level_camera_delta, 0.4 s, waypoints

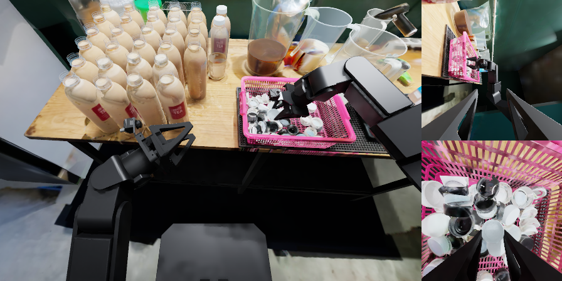R 226 454 373, -37 91 16, -8 -21 97, 37. L -46 307 197, 80 -8 59, -2 -99 -12, 52. Base. Camera 508, 1 86 50, 100 -1 0

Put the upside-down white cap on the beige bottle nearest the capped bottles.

R501396491503509544489 L512486505491517479499 B500500501
